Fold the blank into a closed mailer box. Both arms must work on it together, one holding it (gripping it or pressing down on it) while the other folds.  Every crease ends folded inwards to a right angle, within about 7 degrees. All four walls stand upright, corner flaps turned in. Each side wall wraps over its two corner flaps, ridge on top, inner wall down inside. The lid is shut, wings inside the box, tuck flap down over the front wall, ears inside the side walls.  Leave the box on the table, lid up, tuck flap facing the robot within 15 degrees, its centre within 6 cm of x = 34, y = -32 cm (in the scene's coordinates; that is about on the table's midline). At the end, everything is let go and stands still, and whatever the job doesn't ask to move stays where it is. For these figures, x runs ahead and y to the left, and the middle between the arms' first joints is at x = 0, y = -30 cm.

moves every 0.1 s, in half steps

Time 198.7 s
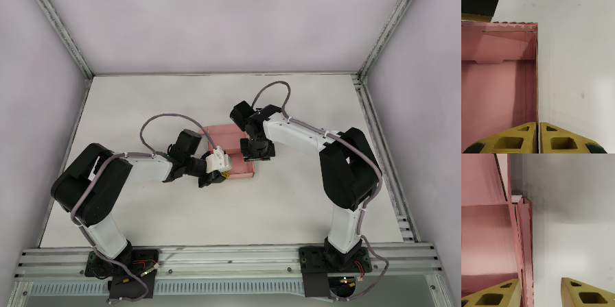C561 R520699358502599514600497506024 L498704345580560505508499400001

R493490499
R494502497
R494506497
R494504500
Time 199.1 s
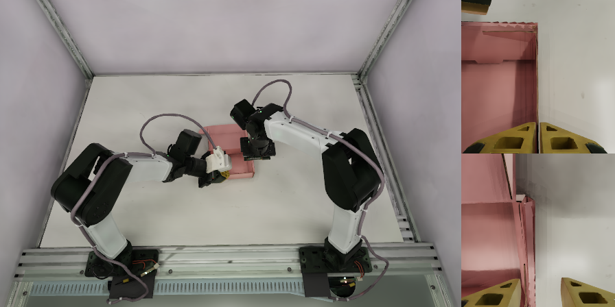C561 R520698357501599514600498506024 L498704345580560505508499400001

R496504502
R496504502
R496504502
R497504503
R497504503
R499504501
R499504501
R499506501
R499504501
R499504501
R499504501
R499504501
R499504501
R490506502500502500510
R482508502501502501510
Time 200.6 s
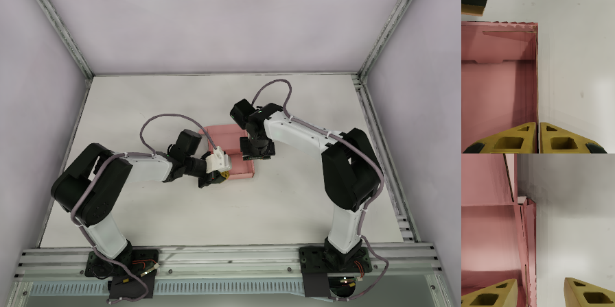C561 R519698358501599514600498506031 L498704345580560505508498400001

R480510503501502501505
R483512503
R485522505503500503500
R487528505
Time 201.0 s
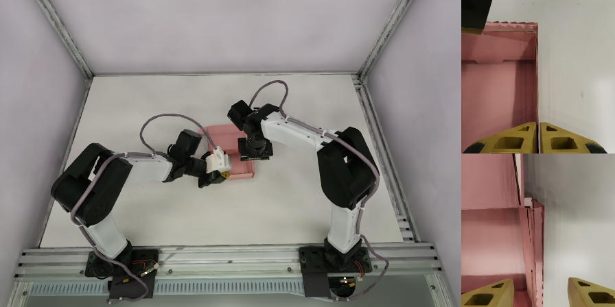C561 R518699358501599514600499506034 L498704345580560505508498400001

R489528503
R494534494
R500538489
R502538486
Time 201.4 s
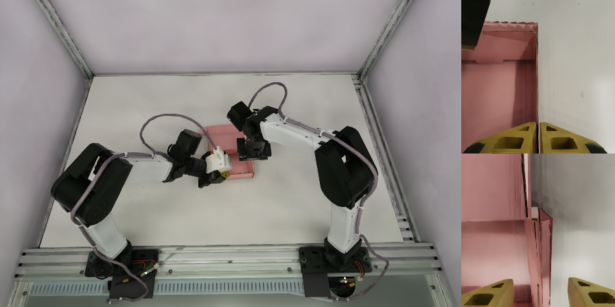C561 R517702359499599515600500506034 L498704345580560505508498400001

R501534487
R501528487496502499493
R500524486494502497493
R501520484494502497490
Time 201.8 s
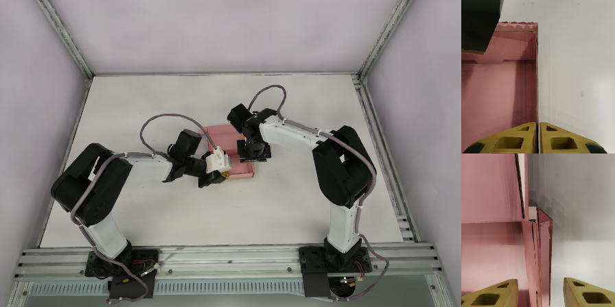C561 R517704359500599514600499506026 L498704345580560505508498400001

R500518486497500497493
R498514487499500499491
R498514487497500497494
R501512487497500497494
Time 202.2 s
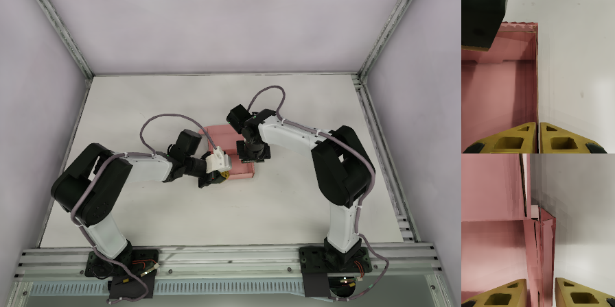C561 R517704359500599514600499506016 L498704345580560505508498400001

R501512487
R500510489
R500510489
R501508490
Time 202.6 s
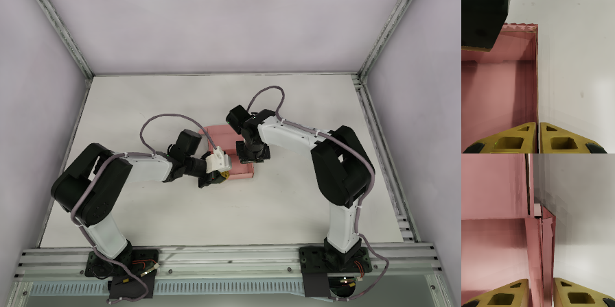C561 R516704358500599514600499506013 L498704345580560505508498400001

R503508491
R503506491497502500495
R503506491497502500495
R503506491
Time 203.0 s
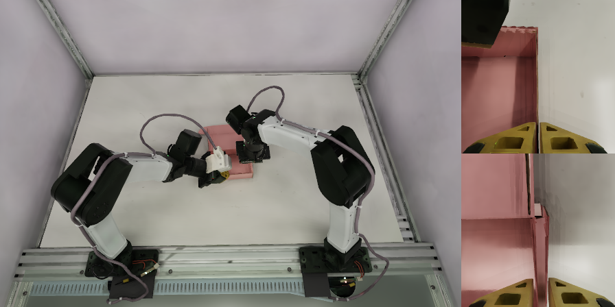C561 R516704358500599514600499506007 L498704345580560505508498400001

R504504493
R504504493
R503502494
R503502494
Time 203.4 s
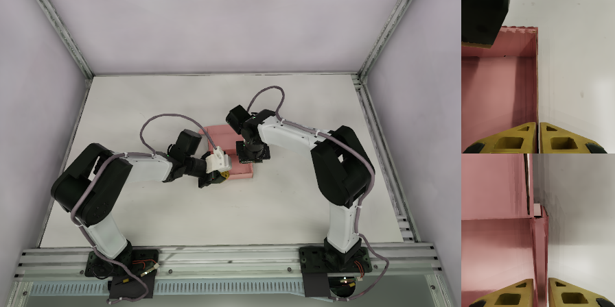C561 R516704358500599514600499506007 L498704345580560505508498400001

R503502494
R503502494
R503502494
R503502494
R503502494
R501502496
R503500497
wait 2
R503500497500500500506
R501498499500500500506
R503496497499500499513
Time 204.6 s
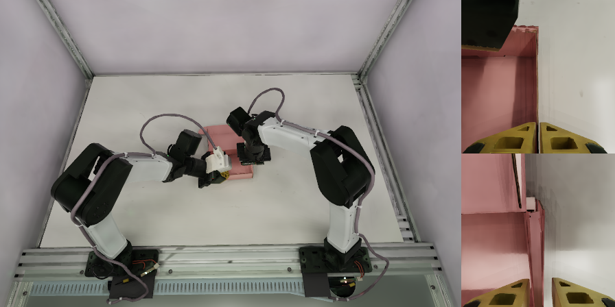C561 R517706357501599512600499505012 L498704345580560505508498400001

R501492499501500499510
R503474497500500497507
R506456497
R501444501501500499500
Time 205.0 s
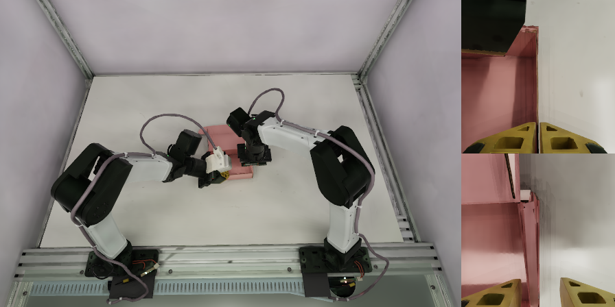C561 R518705356502599510600497505023 L498704345580560505508498400001

R492434514507500504500
R490442516509500505500
R495452511507500504500
R496460507507500504500
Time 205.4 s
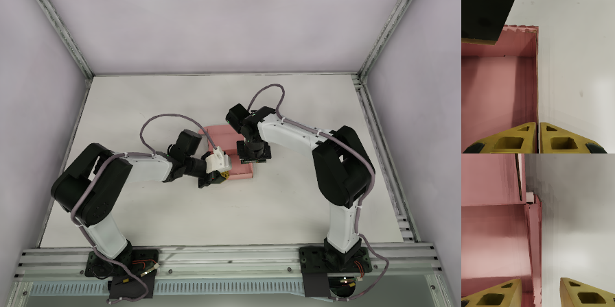C561 R518702356502599510600497505023 L498704345580560505508498400001

R496460510507500504500
R495460511507500504500
R495460511507500504500
R496466510507500504500
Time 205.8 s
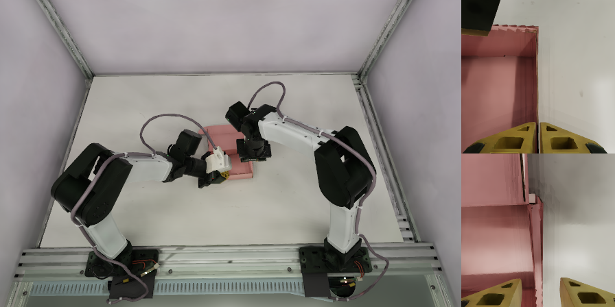C561 R517699357501599512600498505023 L498704345580560505508498400001

R497478506
R501492501
hold
R501504501
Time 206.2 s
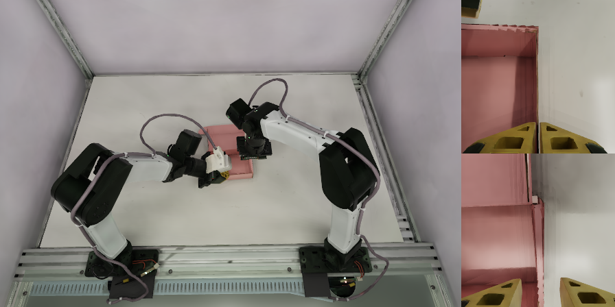C561 R517697357500599513600499505023 L498704345580560505508498400001

R500504503
R500504503
R500504503
R500504503
R500504503
R500504503
R500504503
R500504503
R501504501
R501504501
R501504501
R501504501
R501504501
R501504501
R499512510492498500500
R499520518484498499500
R498528520486498500500
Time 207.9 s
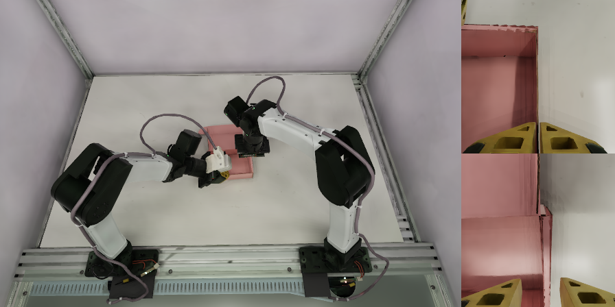C561 R515697360500599513600499506023 L498704345580560505508498400001

R502534510486498500500
R504530498487498502500
R500522494489498503500
R498520496492498503495
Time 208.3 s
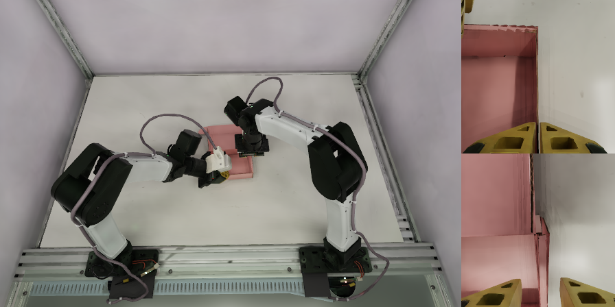C561 R516701362502599510600497506022 L498704345580560505508498400001

R498522496493500504495
R498522496493500504500
R500520494493500504493
R501520493492500503493
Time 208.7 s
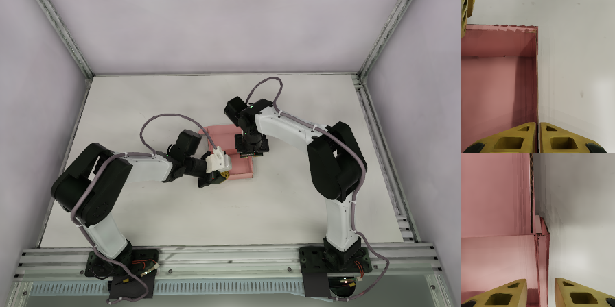C561 R516701362502599510600497506014 L498704345580560505508498400001

R501520493492500503494
R498520493492500506500
R498518493492500506500
R498518493493500504500
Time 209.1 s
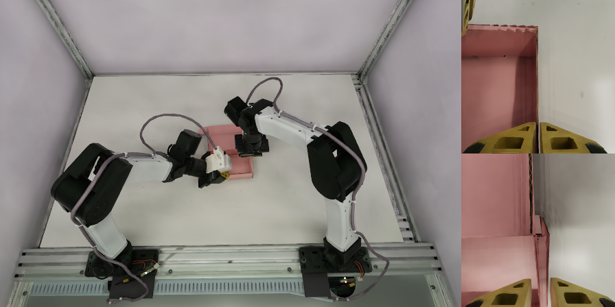C561 R516701362502600509600497506010 L498704345580560505508498400001

R500518494493500504500
R501516493494498503500
R500510494
hold
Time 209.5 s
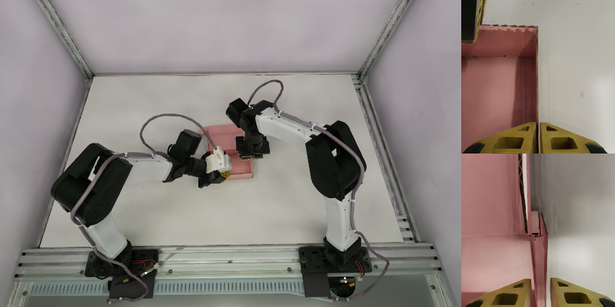C561 R517704360501600506600499506010 L498704345580560505508498400001

hold
hold
hold
hold
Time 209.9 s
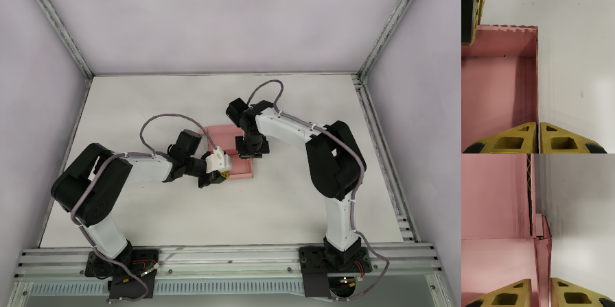C561 R516704361500600507600500506010 L498704345580560505508498400001

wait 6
R499498501
R496498502500500503500
R496498502500500506500
R496496502500500508500
R496496502500500508500
R494492503502500510500
R494488506502500510500
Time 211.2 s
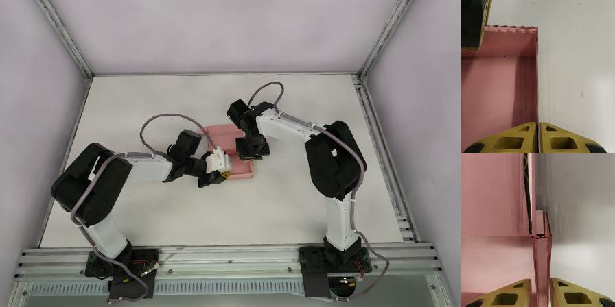C561 R516705360498600505600501506010 L498704345580560505508498400001

R496486504503500511500
R497482506503502511500
R499482504503502511500
R496476507504502510500
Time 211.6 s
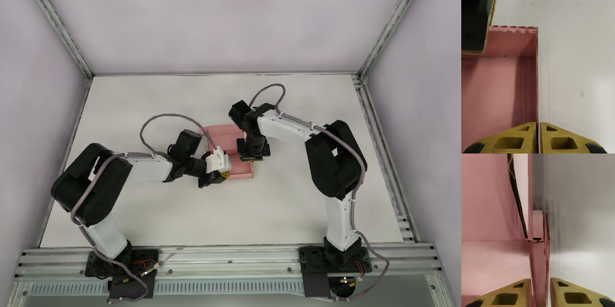C561 R516707360496600503600503506010 L498704345580560505508498400001

R496474507504500507500
R496472507506500506500
R496472507507500507500
R496472510507500507500
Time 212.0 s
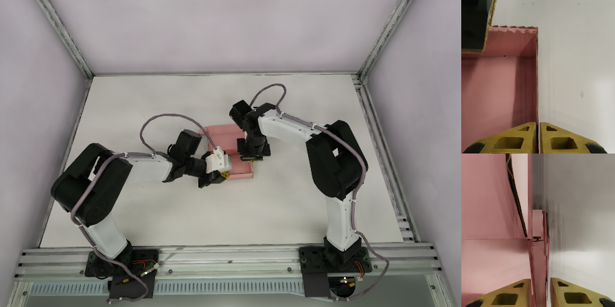C561 R516706360495600504600505506010 L498704345580560505508498400001

R497476509506500506500
R499488504
hold
hold
